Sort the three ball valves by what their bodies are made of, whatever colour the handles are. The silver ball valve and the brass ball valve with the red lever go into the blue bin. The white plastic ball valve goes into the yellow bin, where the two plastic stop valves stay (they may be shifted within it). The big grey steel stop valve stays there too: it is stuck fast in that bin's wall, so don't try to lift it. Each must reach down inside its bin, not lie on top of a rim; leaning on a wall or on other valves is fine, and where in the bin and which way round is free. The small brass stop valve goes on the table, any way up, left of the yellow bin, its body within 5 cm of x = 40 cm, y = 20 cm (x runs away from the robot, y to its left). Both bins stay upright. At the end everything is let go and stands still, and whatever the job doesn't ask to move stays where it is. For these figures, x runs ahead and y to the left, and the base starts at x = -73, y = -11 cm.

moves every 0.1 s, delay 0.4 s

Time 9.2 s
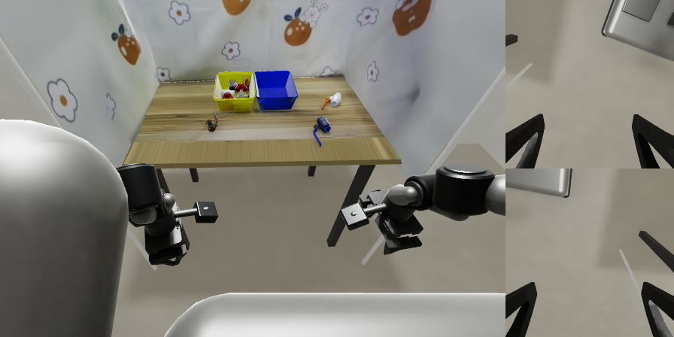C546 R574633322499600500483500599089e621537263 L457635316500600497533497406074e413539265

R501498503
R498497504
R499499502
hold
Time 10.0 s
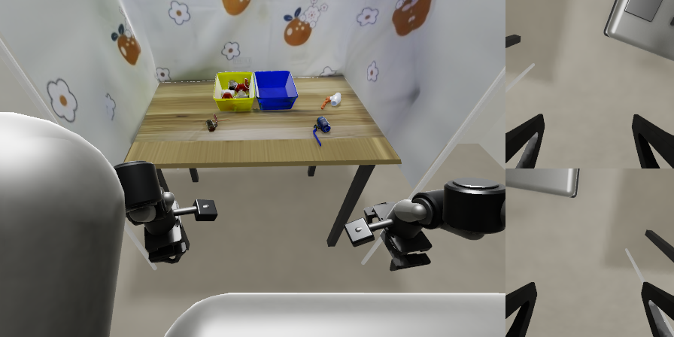C546 R574633315500600500484500599089e621533260 L457634318500600499533499405074e413538265

B505500500
B510500501
B515499501
B518499500
B519499500
B519499501
B519499501
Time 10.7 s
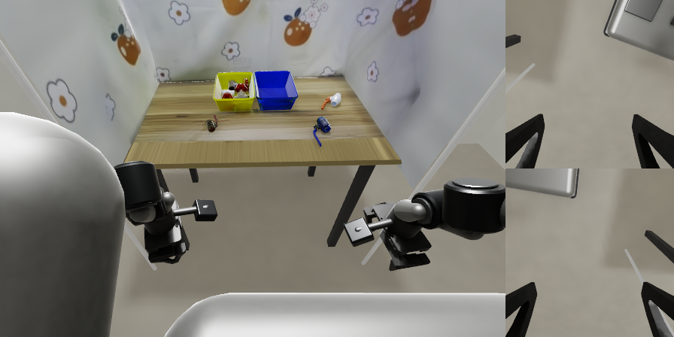C546 R574633315500600500484500599089e621533260 L457634318500600499533499405074e413538265

B519498500
B519498500
B519498500
B519498501
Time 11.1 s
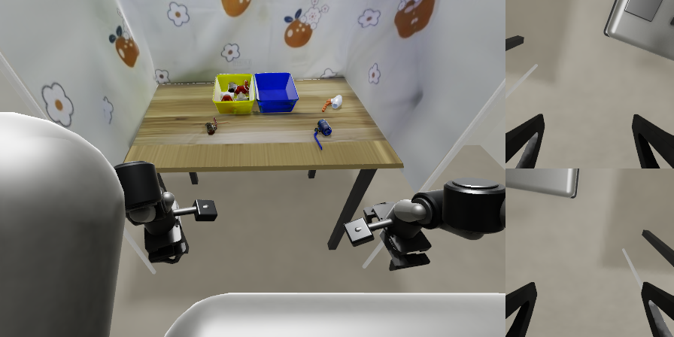C546 R574633315500600500484500599089e621533260 L457634318500600499533499405074e413538265

B519499501
B519498500
B520498500
B520498501
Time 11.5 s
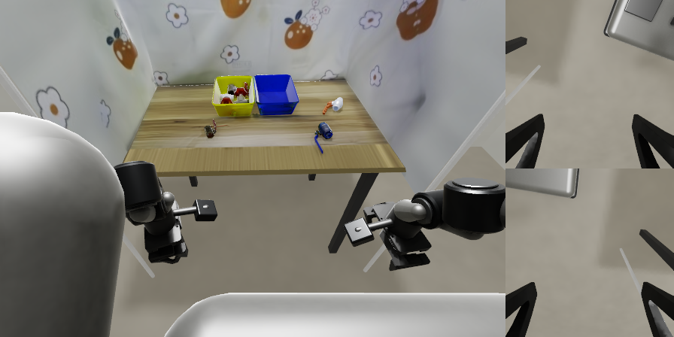C546 R574633315500600500484500599089e621533260 L457634318500600499533499405074e413538265

B520498501
B519499501
B519499500
B519499500
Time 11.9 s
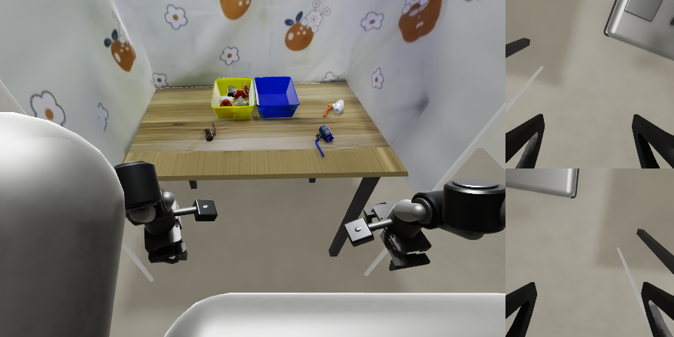C546 R574633315500600500484500599089e621533260 L457634318500600499533499405074e413538265

B519498501
B519498501
B519498501
B519498500
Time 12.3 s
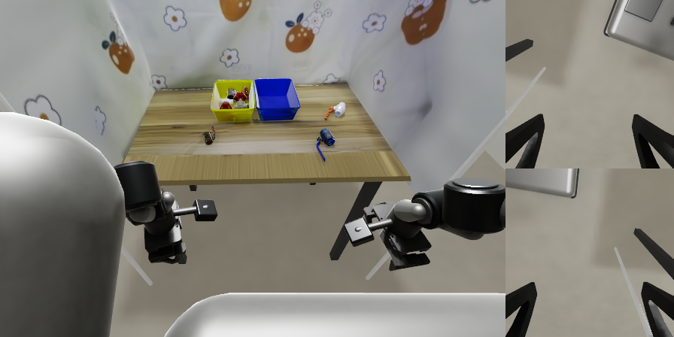C546 R574633315500600500484500599089e621533260 L457634318500600499533499405074e413538265

B520498500
B520498501
B520498501
B519499501
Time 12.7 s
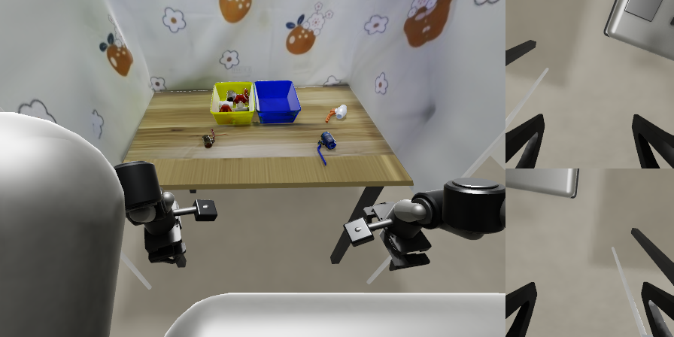C546 R574633315500600500484500599089e621533260 L457634318500600499533499405074e413538265

B519499500
B519499500
B519498501
B519498501
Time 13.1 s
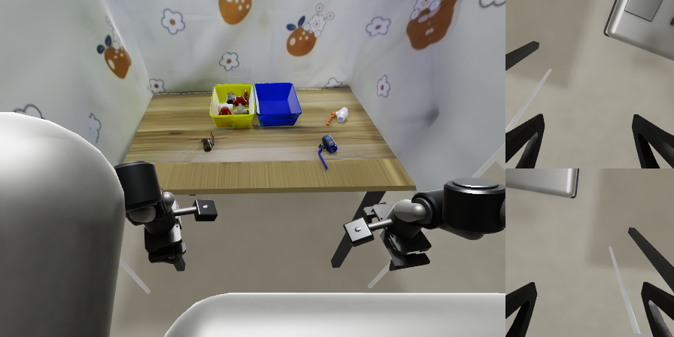C546 R574633315500600500484500599089e621533260 L457634318500600499533499405074e413538265

B519498500
B519498500
B519498501
B520498501
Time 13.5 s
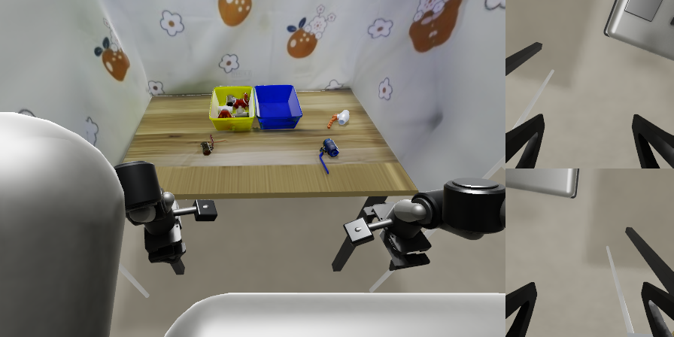C546 R574633315500600500484500599089e621533260 L457634318500600499533499405074e413538265

B520499500
B520499500
B519499501
B519498501
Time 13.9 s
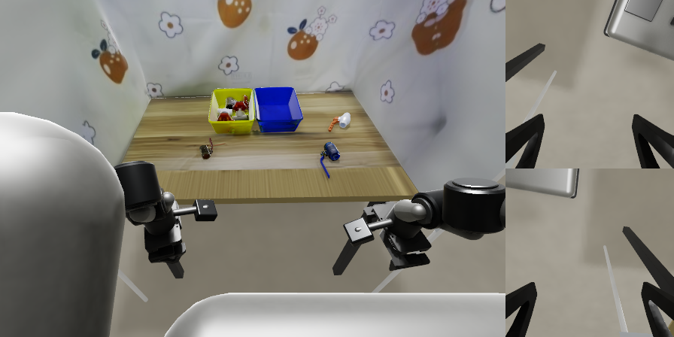C546 R574633315500600500484500599089e621533260 L457634318500600499533499405074e413538265

B519498501
B519498501
B519498500
B519498500
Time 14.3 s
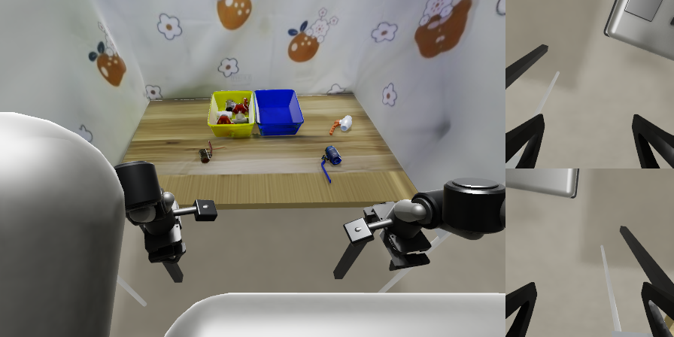C546 R574633315500600500484500599089e621533260 L457634318500600499533499405074e413538265

B519498501
B519499501
B519499500
B519499500
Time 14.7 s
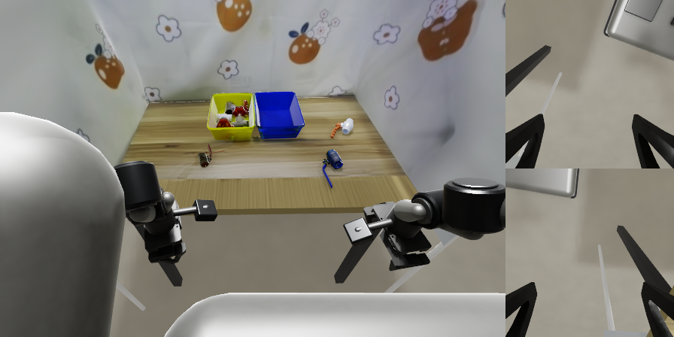C546 R574633315500600500484500599089e621533260 L457634318500600499533499405074e413538265

B520498501
B520498501
B520498501
B520498500
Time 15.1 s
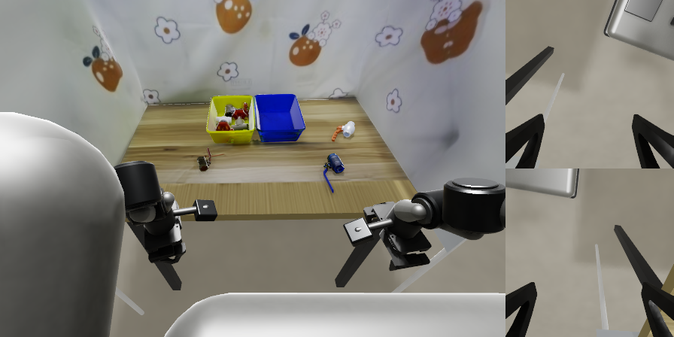C546 R574633315500600500484500599089e621533260 L457634318500600499533499405074e413538265

B519498500
B519498501
B519499501
B519499500
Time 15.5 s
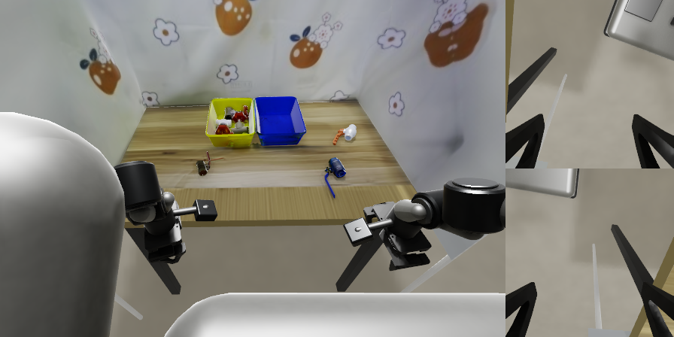C546 R574633315500600500484500599089e621533260 L457634318500600499533499405074e413538265

B519499500
B519498501
B519498501
B519498501
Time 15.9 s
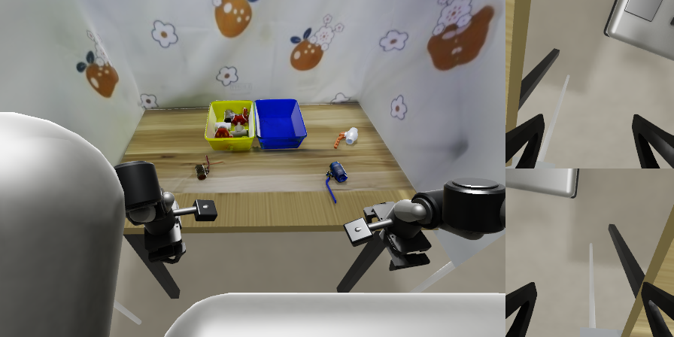C546 R574633315500600500484500599089e621533260 L457634318500600499533499405074e413538265

B519498500
B519499500
B520499501
B520498501
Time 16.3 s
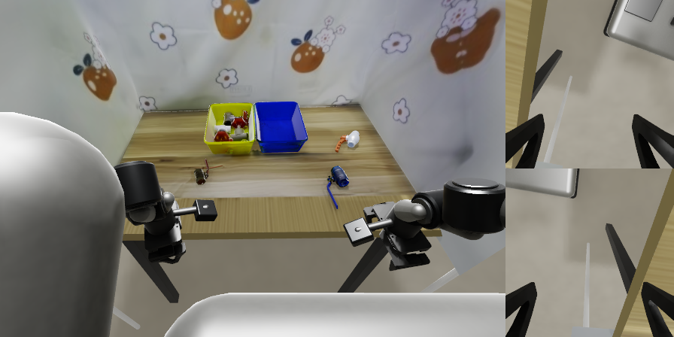C546 R574633315500600500484500599089e621533260 L457634318500600499533499405074e413538265

B520498500
B519498501
B519498501
B519499500
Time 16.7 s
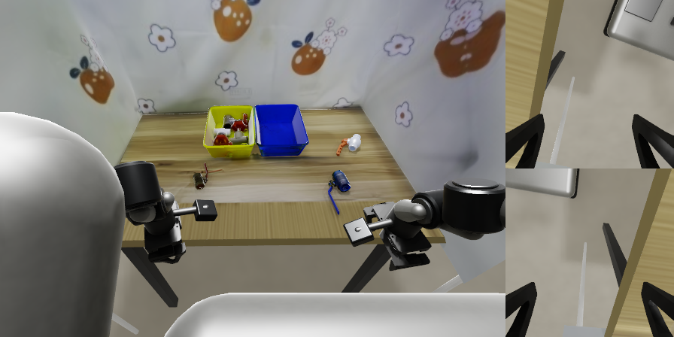C546 R574633315500600500484500599089e621533260 L457634318500600499533499405074e413538265

B519499500
B519499501
B519498501
B519498501
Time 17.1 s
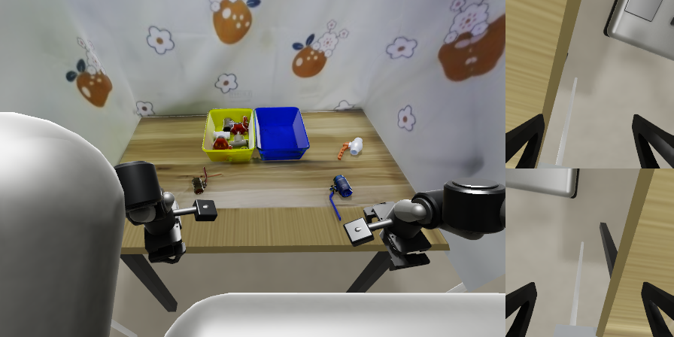C546 R574633315500600500484500599089e621533260 L457634318500600499533499405074e413538265

B519498500
B520498500
B520498501
B520498501
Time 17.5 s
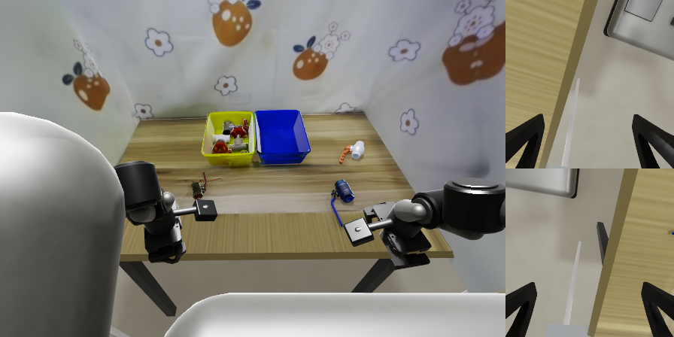C546 R574633315500600500484500599089e621533260 L457634318500600499533499405074e413538265

B519498500
B519499500
B519499500
B519499501
